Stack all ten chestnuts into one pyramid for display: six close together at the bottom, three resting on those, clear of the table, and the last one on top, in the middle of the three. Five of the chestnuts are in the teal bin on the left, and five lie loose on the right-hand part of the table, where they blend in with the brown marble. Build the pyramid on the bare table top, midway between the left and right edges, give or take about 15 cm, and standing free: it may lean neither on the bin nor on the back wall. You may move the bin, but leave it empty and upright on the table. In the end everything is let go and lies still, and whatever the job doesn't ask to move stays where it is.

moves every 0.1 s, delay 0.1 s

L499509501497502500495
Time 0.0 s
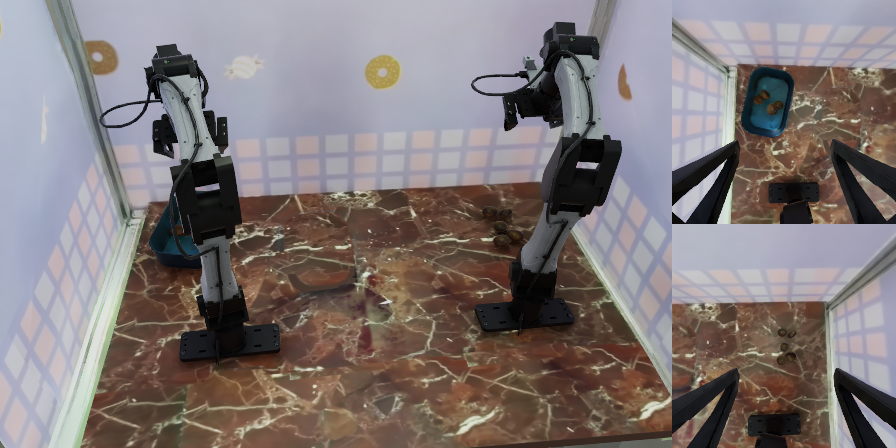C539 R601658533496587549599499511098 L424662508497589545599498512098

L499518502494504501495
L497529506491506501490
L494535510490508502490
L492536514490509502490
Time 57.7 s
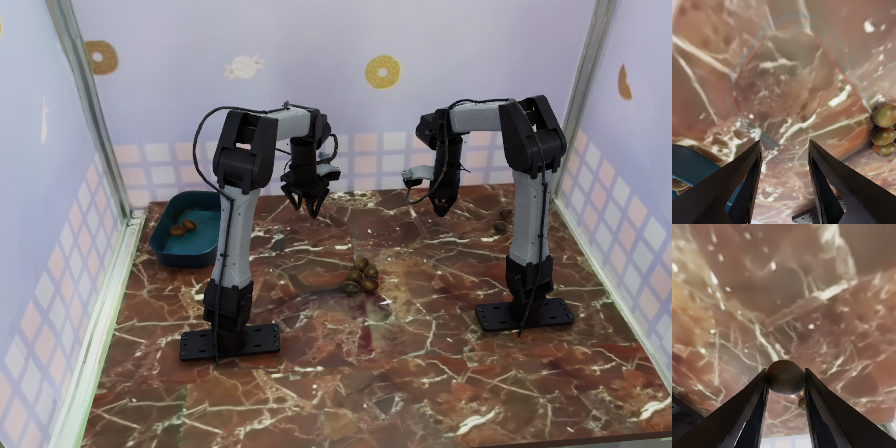C539 R559719532502600499522501598038 L475716530501600499577499436050

R477489476502501502500 L465498523501507500500
R477490476 L464498522500507500500
R478490476501501502500 L463499517500507500500
R478490475 L462500512501507500500
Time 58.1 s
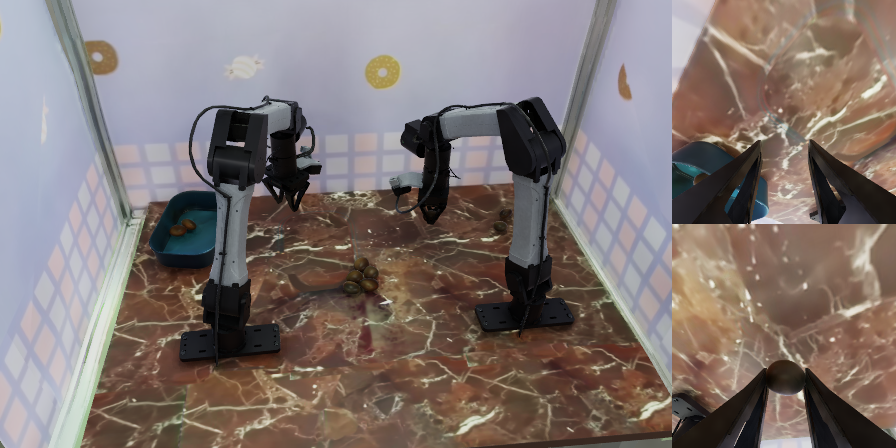C539 R552719525502600498519501598038 L462716535501600499576498434050

R478490475501501502500 L461500506501507500500
R478491474 L461500503500507500500
R479491474501501502500 L459501499499507501500
R480492473 L459501497500507501500
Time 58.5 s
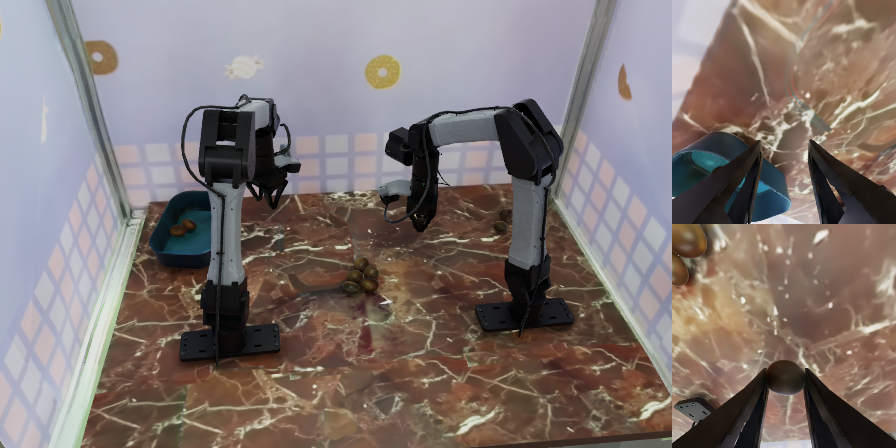C539 R545719517503600498516501599038 L449716537501600498574498433050

R480492473501502503500 L458501497500507501500
R480492473501502503500 L457499497500507501500
R480492474501502503500 L456498498501507501500
R479493474500501503500 L457499496501508501500
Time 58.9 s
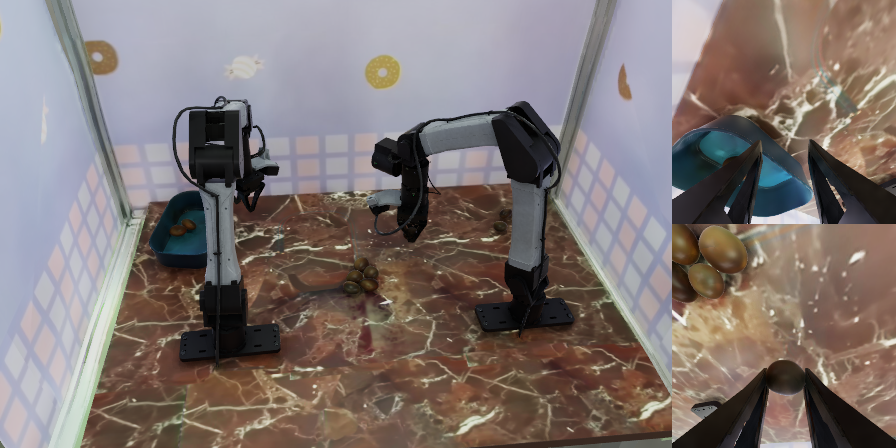C539 R539719509504600498513502599038 L435717535502600497573496432050

R479493474501502503500 L457499495501508501500
R480494474501502503500 L458500494501508501500
R480495474501502503500 L458501495501507501500
R481497474500502503500 L458502495501507501500
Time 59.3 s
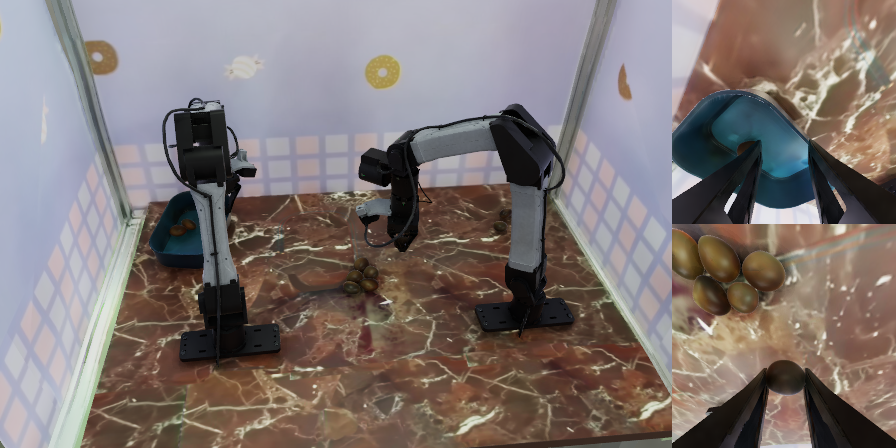C539 R533719501504600499510501599038 L422717533502600497571496430050

R482498474500502502500 L460504497501507501500
R484500476500502502500 L463505499501507502500
R487500481 L470506502501507502500
R489503483499502501500 L475506506501506501500
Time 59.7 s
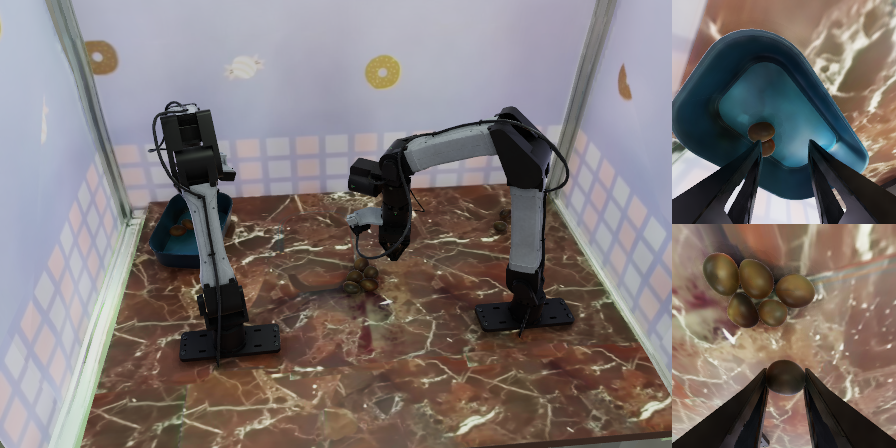C539 R528719494503600500509500600038 L411719530502600496569496428050

R491505484 L478504509502505501500
R492506485 L480504510502505502500
R493504487499501501500 L483503509502504502500
R494504489 L486503509502504501500
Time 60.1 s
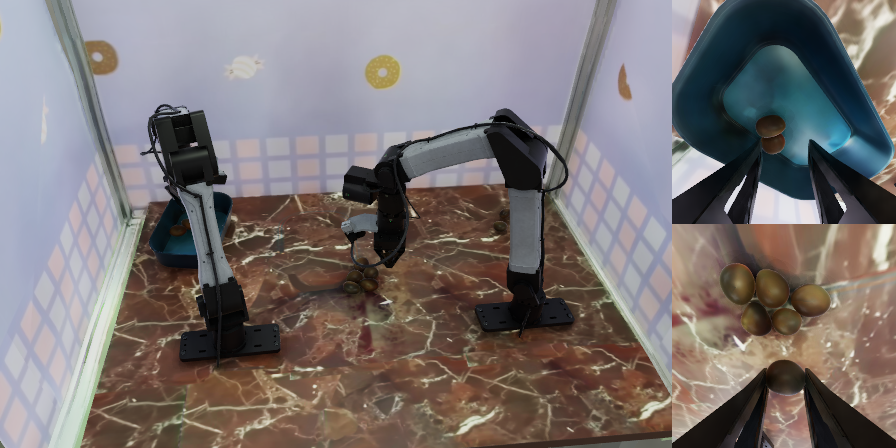C539 R526721490503600500508500600038 L406720531503600496567496426050

R495505491 L486504508502503501500
R496505492 L488504508501502501500
R497506493 L491506507
R498507494 L492507507
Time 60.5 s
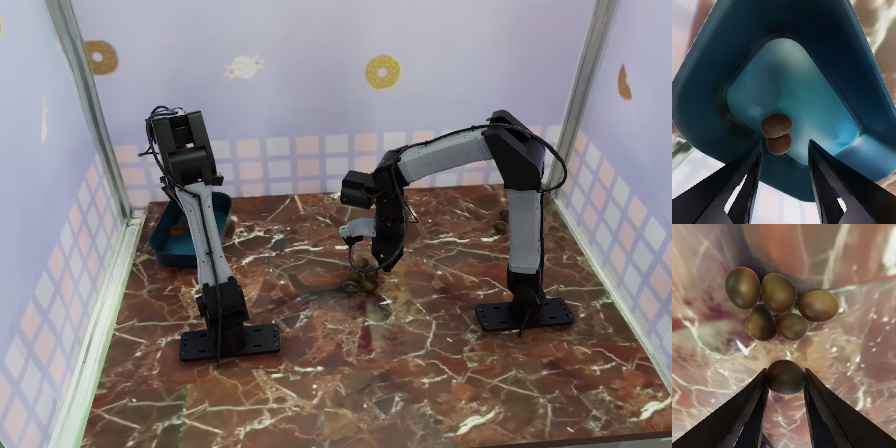C539 R525723489502600500508500600038 L404722532503600496567495426050

R498506495 L493506506502502502500
R499504495 L494505504
R498501495 L495504501
R498500495 L496505499
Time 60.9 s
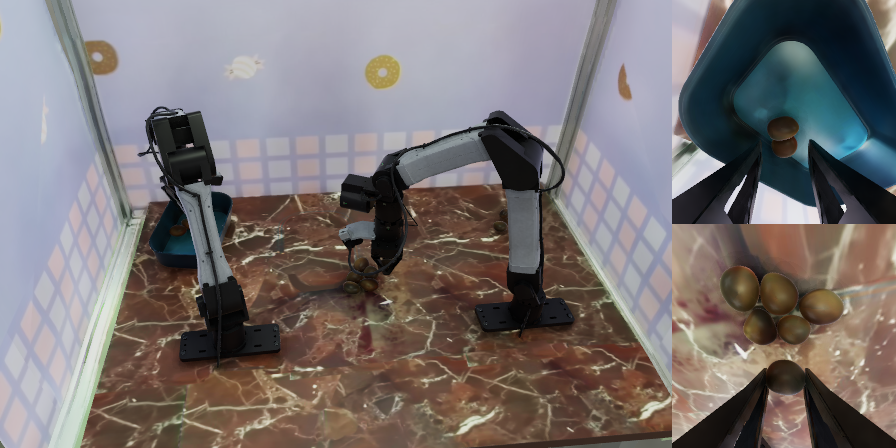C539 R525725489503600500508500600038 L403722533502600498567498425050

R498500495 L496505499
R498500495 L496504499
R498500495 L496504499
R498500495 L496504499
R498499495 L496504499
R498499496 L496504499
R499499497 L496504499
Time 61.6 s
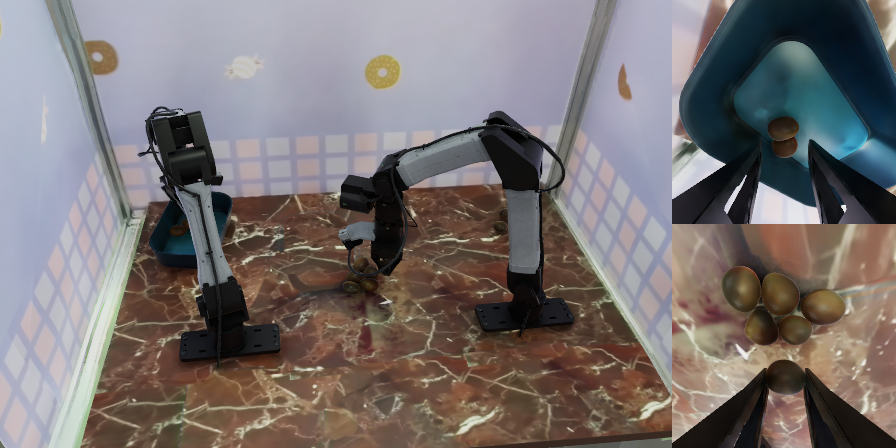C539 R525725488503600500509500600038 L403722533502600498566498425050

R499499497 L496504499
R499499497 L497504499
R499499497 L499504499
R499499497 L500503499
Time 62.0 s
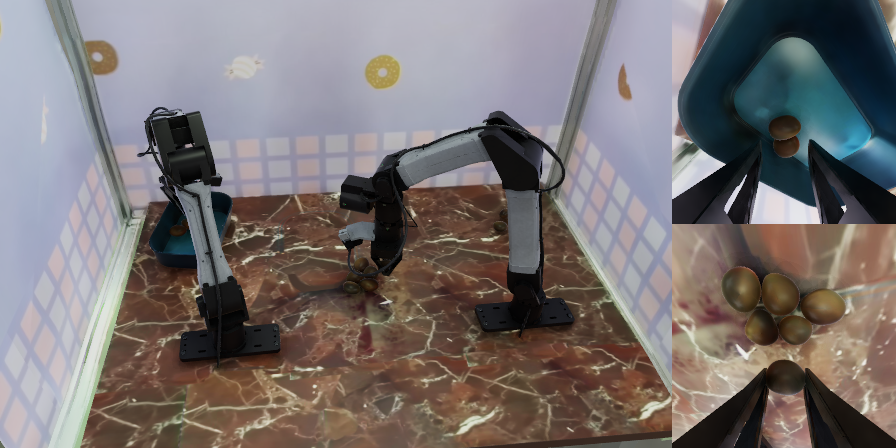C539 R525725488503600500509500600038 L402723533501600498565498424050

R499499497
R499499498
hold
hold
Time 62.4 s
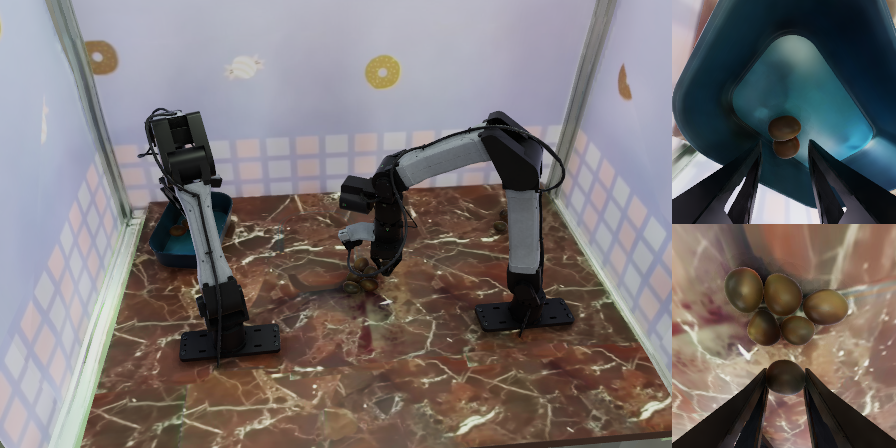C539 R525725488502600499509500600038 L403724533501600498565498424050

hold
R499504498 L500504500500504499507
R498508497 L499508500500508500507
R499511497 L499512500500507500500
R500514498 L500513499499505500500
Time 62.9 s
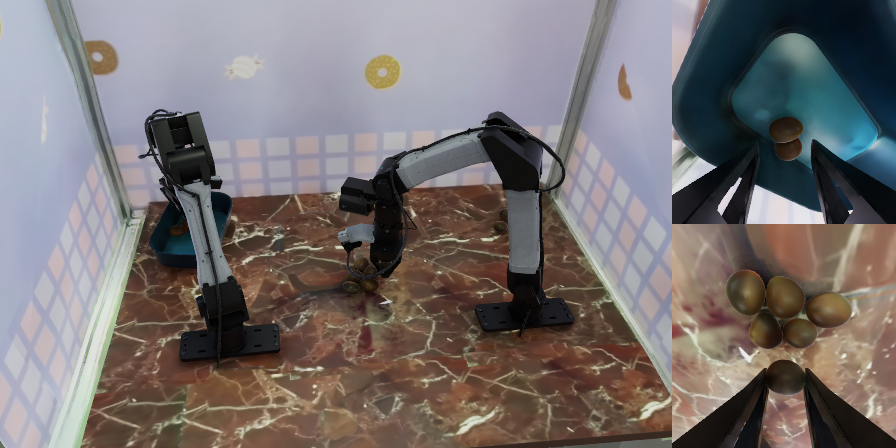C539 R524726487501600500509500600038 L402726533501600499562499421056

R502511499 L500509498
R502510499 L500508499
R501509500 L500508500
R500510500 L500508499
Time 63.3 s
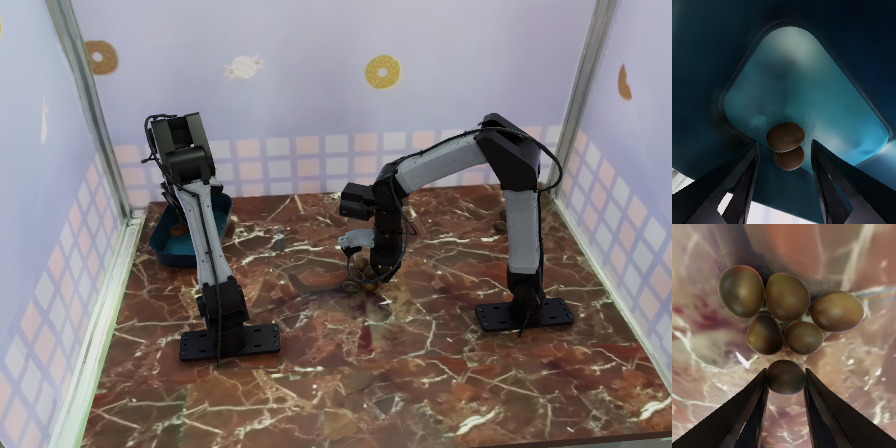C539 R524729487501600500509500600038 L402729533501600498560498420056

R501511500 L501509499
R501511500 L501509499
R501510500 L500509499
R501508500 L500506499
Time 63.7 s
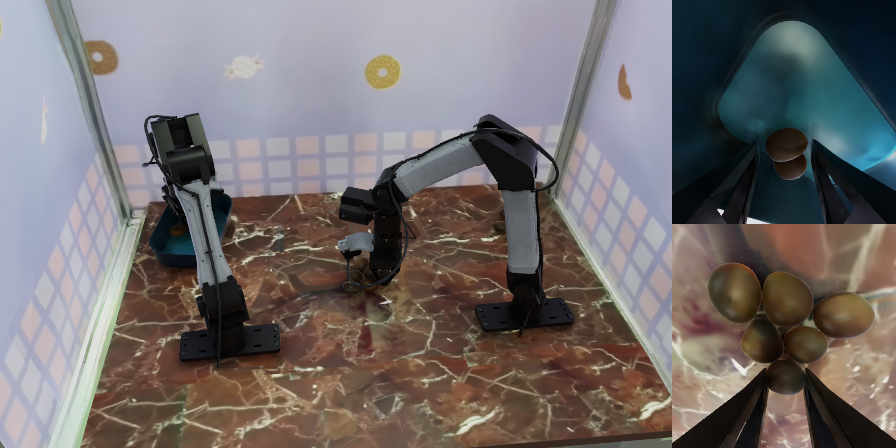C539 R524732487501600499509500600038 L402731533501600498560498420056

R501505500 L500503499
R501503500
R500502500
R500502500
R500502500
R500502500
R500502500
hold
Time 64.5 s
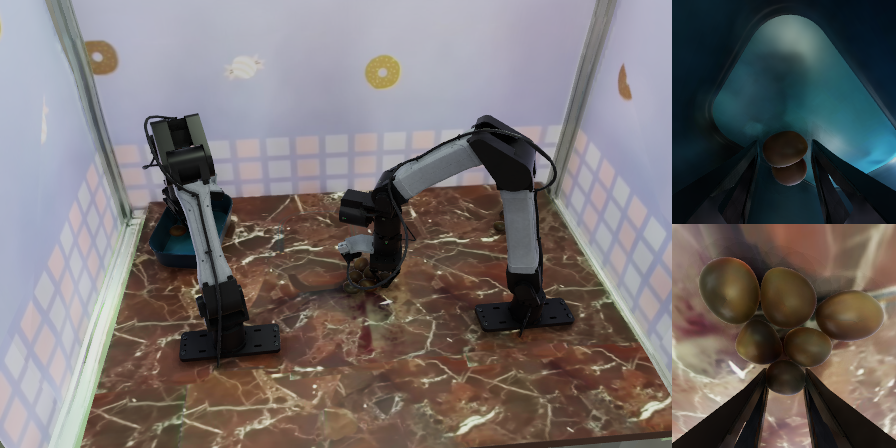C539 R524733487502600499509501600038 L402732533501600498560498420056

hold
hold
hold
hold
R500500500500500500514 L500500501500500500495
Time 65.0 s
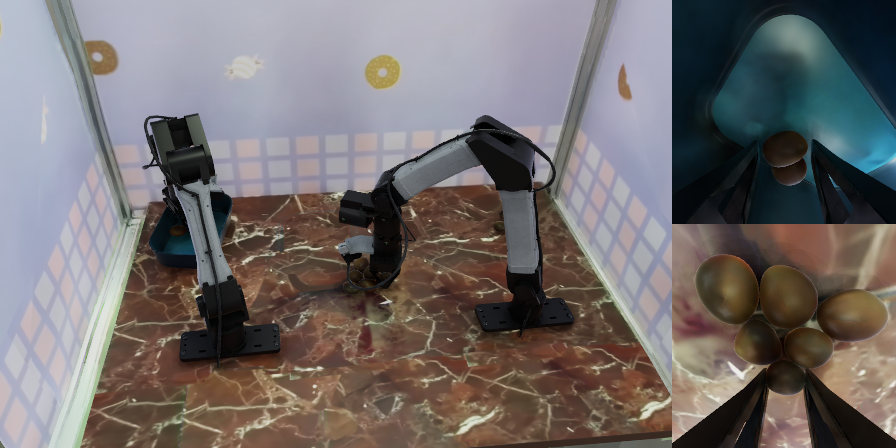C539 R524733487502600499509501600038 L402732533501600498560498420056

R500500500500500500511 L500500500500500500495
R500500500500500500505 L500500501500500500490
L500500500500500500490
L500500501500500500490
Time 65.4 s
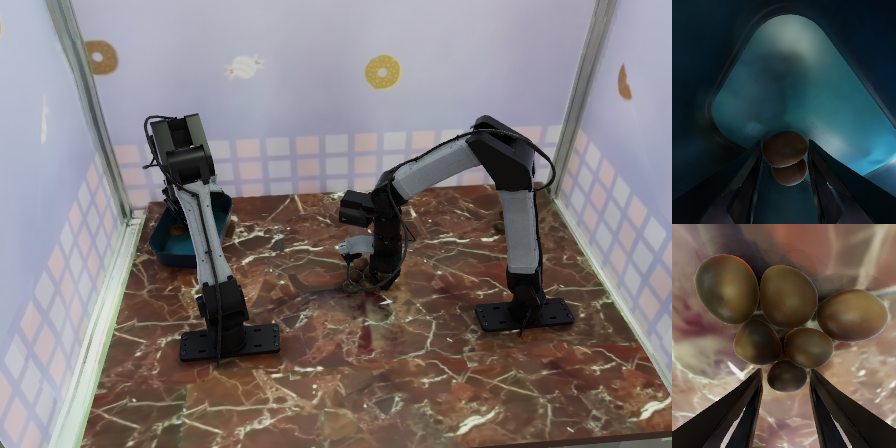C539 R524733487502600499509501600049 L402732533501600498560497420044

L500500501500500500490
L500499501500500500490
L500500501500500500495
L500500501500500500495
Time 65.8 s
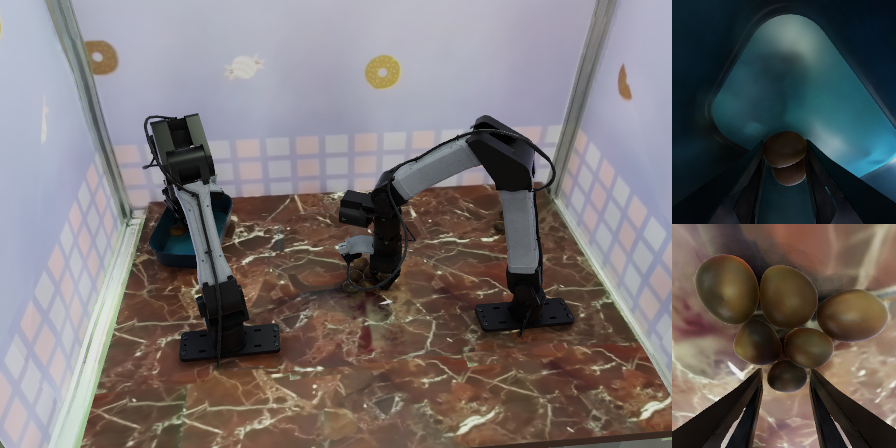C539 R524733487502600499509501600049 L402732533501600498560497420042

R496492502501500502500 L499490502502500500495
R492484503502500504500 L498481503504500501505
R492473504502500504500 L498470504504500501500
R492462504502500504500 L497460504504499502500
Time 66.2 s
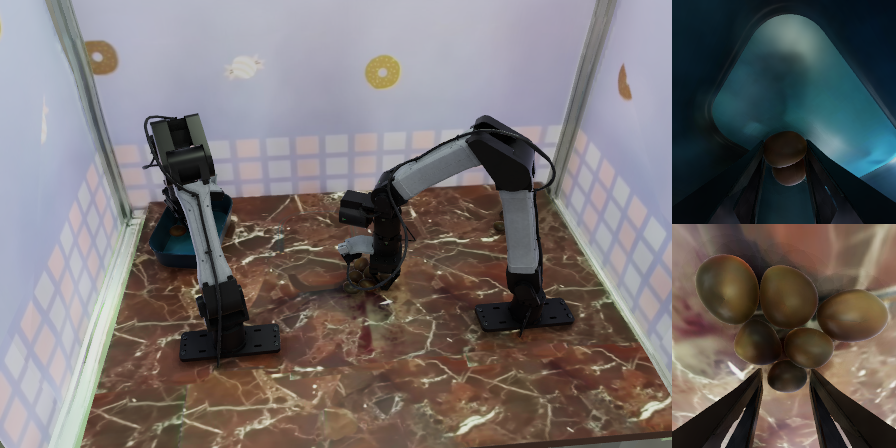C539 R525733487503600499509501600049 L402732532502600497560496420043

R494459513502502505500 L502450507506500502500
R497461521503504507500 L508444511508500503500
R503468527502505506500 L521450510508500503500
R509473531502505505500 L532458510507499503500
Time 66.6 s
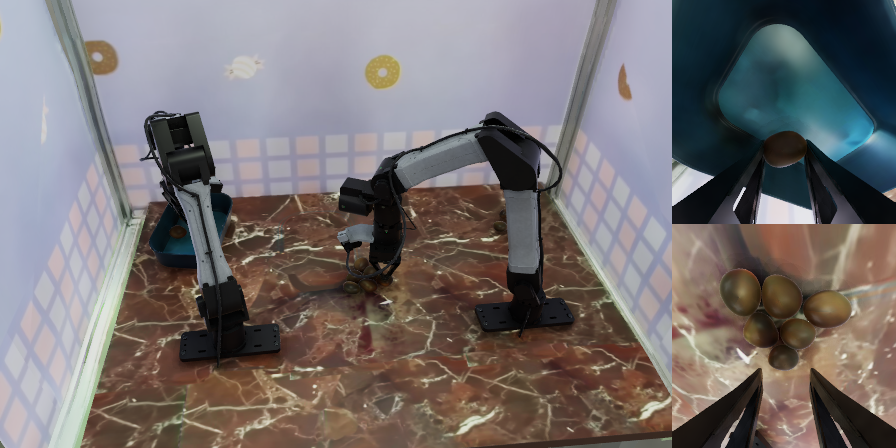C539 R525725490503600499513501599049 L403723531502600496560496420043

R511476532502504505500 L542466511506499502500
R512476531502503505500 L545472509505498502500
R513477530502503505500 L544476506504497501500
R513477530503502505500 L544478503503497501500
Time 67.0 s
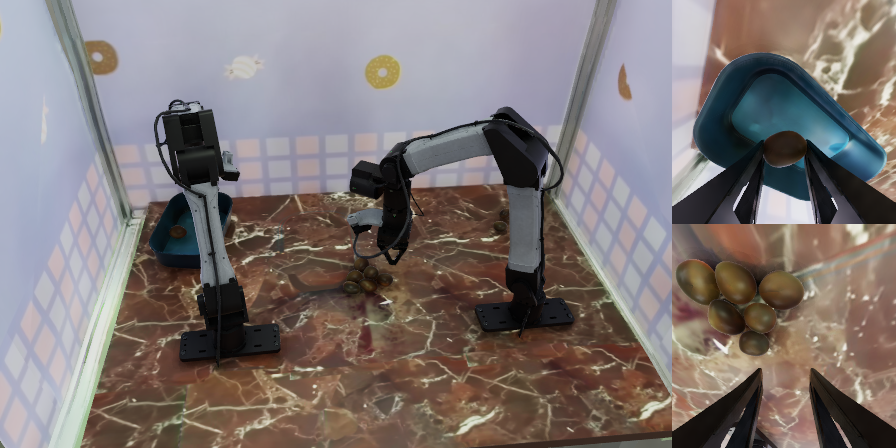C539 R531723499502600498521502598049 L416717535500600499558500418043

R515478529503502505500 L545479499502497501500
R516479529503502504500 L545480496503497501500
R518480528503502504500 L545481493503496500500
R520482528503502504500 L544482491503496500500
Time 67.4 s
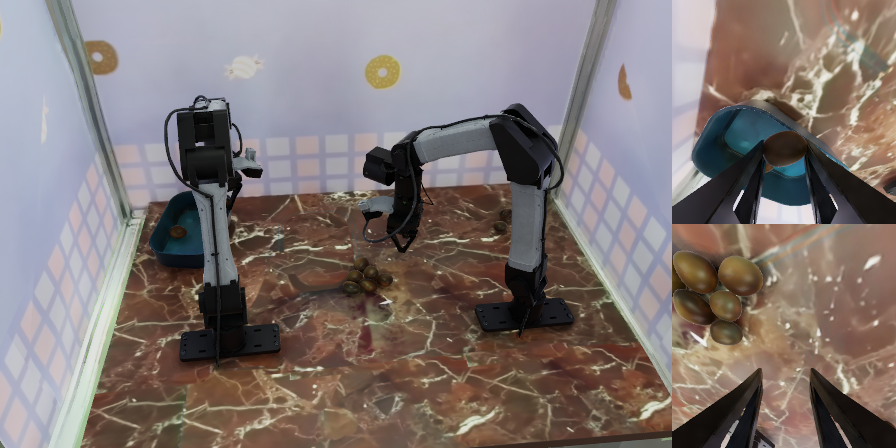C539 R537721507502600498527502596049 L430715534500600498557499418043

R521482527503502504500 L544483490503496500500
R523483525502502503500 L545484489503496500500
R525485522502502502500 L544484488503496500500
R526486522502502502500 L543485487503496500500
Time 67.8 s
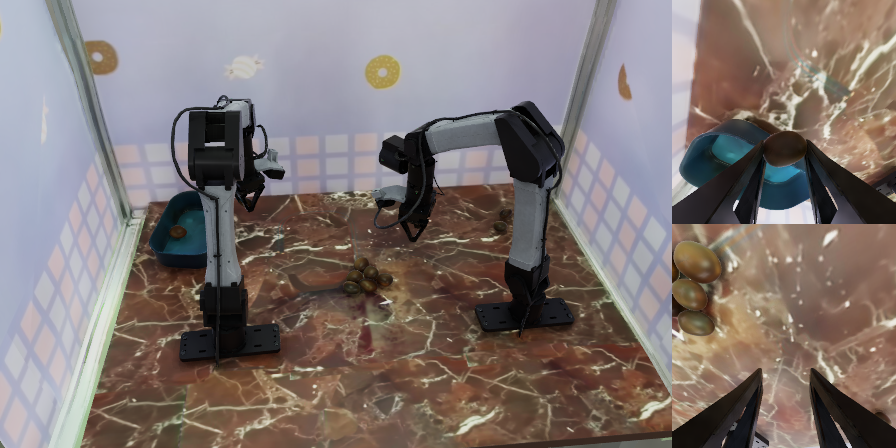C539 R545720515501600497533502594049 L444714531500600498557498418043

R527486521503502502500 L542486485503496500500
R528487520502502502500 L542486484503496500500
R529488518502502502500 L542486483503496499500
R531490516502502501500 L541486482503496499500
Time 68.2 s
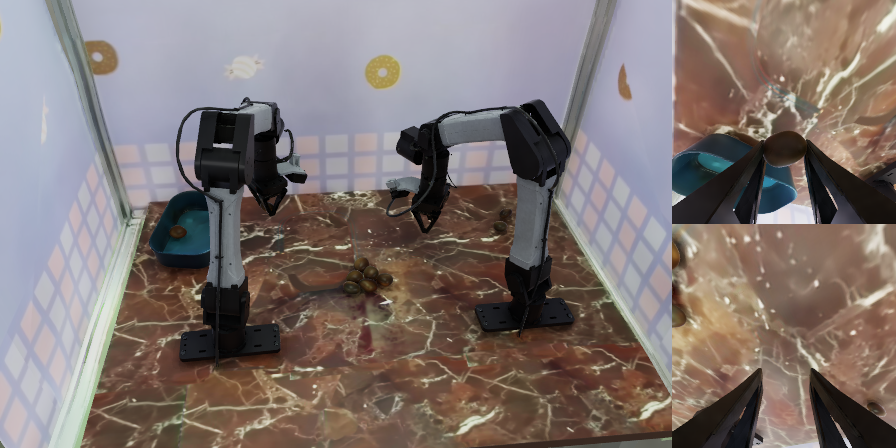C539 R553719522500600498539502592049 L458714527499600497556498417043

R531490514502502501500 L541487480503496499500
R533492512501502500500 L541488479503496499500
R534493511501502500500 L540489478503496499500
R535494509501502500500 L540489478503495498500
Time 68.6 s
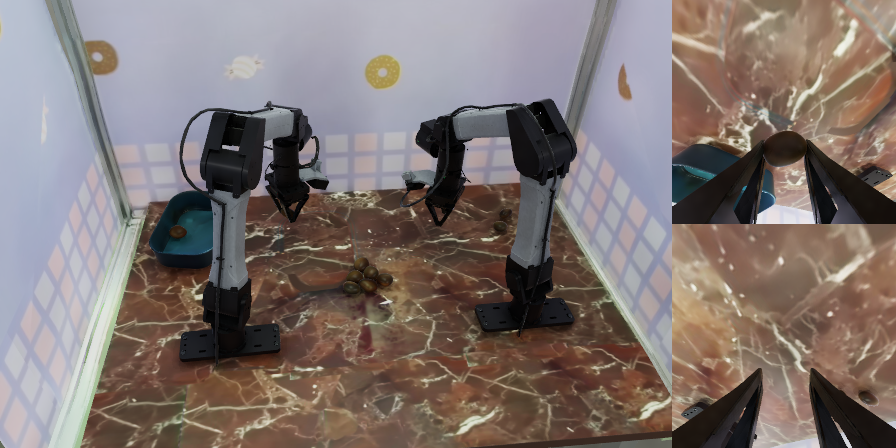C539 R562719527500600498545502589049 L470714520498600496556497417043

R535495508501502500500 L540489478503495498500
R535495508501502500500 L540489478503495498500
R535495508501502500500 L540490478503496498500
R535495508502502499500 L540491478503496497500
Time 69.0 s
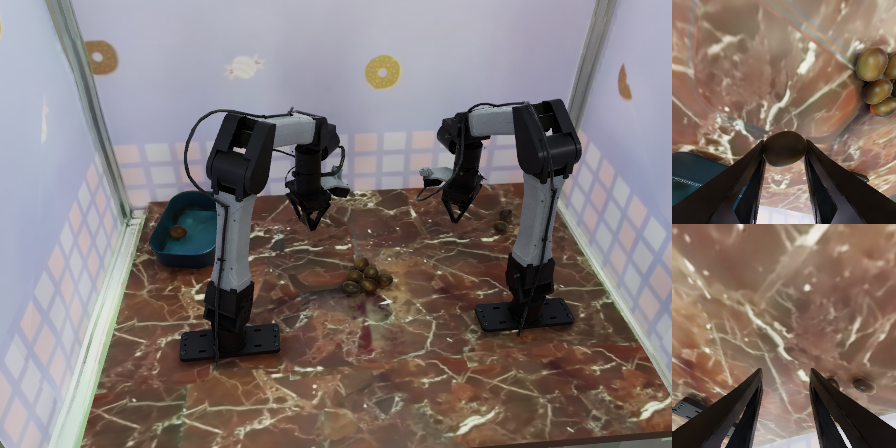C539 R573719531500600497551503586049 L482715513497600495556498417043

R535497507501502499500 L539492477503496497500
R535498506501502499500 L538492476503495497500
R536499506501502499500 L538492474502495497500
R535500505501501499500 L537493474502495497500
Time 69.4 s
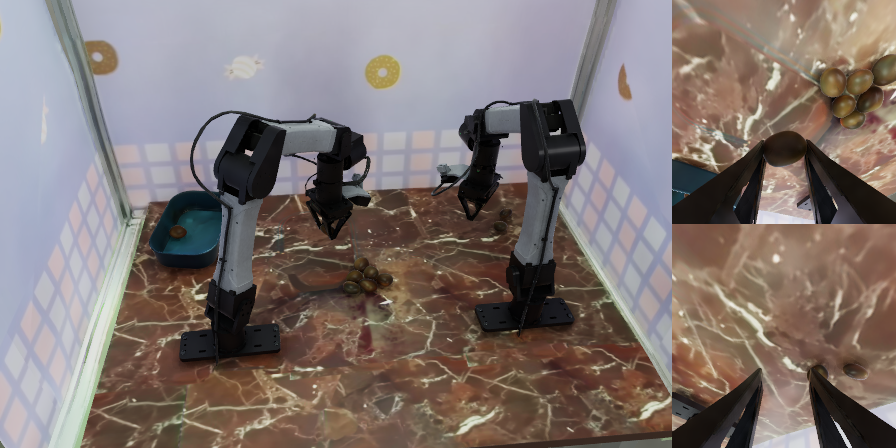C539 R583720534500600497556503583049 L494715506497600496556499417043

R534502504501501499500 L535495474502496497500
R530503503501501499500 L531497476502496497500
R525503502 L525498479501496498500
R522505501499500499500 L520500482500496498500
